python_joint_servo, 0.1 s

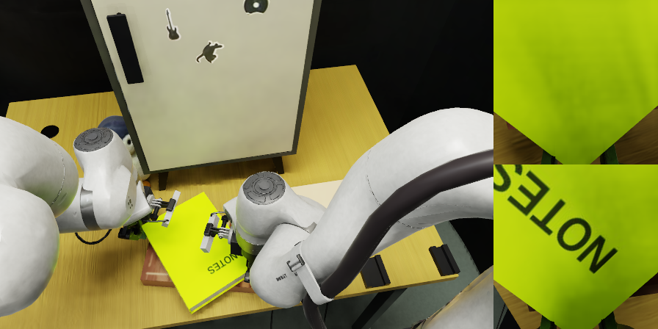R joints 26 -1 25 -159 4 159 -20, 249 -14 68, 1 3 -100, 94 -35 0, 32. L joints -32 0 21 -156 -7 156 107, 390 237 71, -1 -5 -100, -94 35 -1, 33. Camera -99 61 954, 58 -10 -81, -16 -99 0
right.servo_j([0.458, -0.025, 0.440, -2.771, 0.068, 2.781, -0.352])
right.gripper.move(0.032)
left.servo_j([-0.557, -0.005, 0.362, -2.731, -0.121, 2.727, 1.867])
left.gripper.move(0.033)

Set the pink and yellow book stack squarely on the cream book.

right.servo_j([0.459, -0.020, 0.441, -2.751, 0.067, 2.781, -0.347])
left.servo_j([-0.568, -0.014, 0.350, -2.738, -0.123, 2.719, 1.851])
